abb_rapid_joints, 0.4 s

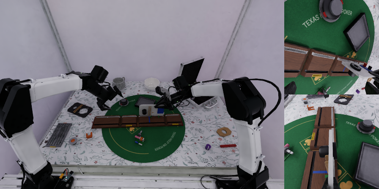R joints 25 123 85 -19 -56 -50, 383 -68 100, -6 88 -48, 100 6 -2, 6. L joints -27 102 81 -39 17 -64, 373 162 137, 30 -47 -83, 45 -70 55, 94. Camera -167 -1 655, 76 2 -65, 2 -100 0
T_ROB_R: MoveAbsJ [25.0,122.7,85.4,-19.4,-55.6,-49.8], vmax, fine, tool0;
T_ROB_R: g_MoveTo 5.9;
T_ROB_L: MoveAbsJ [-26.8,102.4,80.5,-39.1,16.6,-63.5], vmax, fine, tool0;
T_ROB_L: g_MoveTo 94.3;

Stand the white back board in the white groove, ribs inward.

T_ROB_R: MoveAbsJ [25.5,123.5,84.5,-17.1,-55.1,-49.1], vmax, fine, tool0;
T_ROB_R: g_MoveTo 0.0;
T_ROB_L: g_MoveTo 94.6;
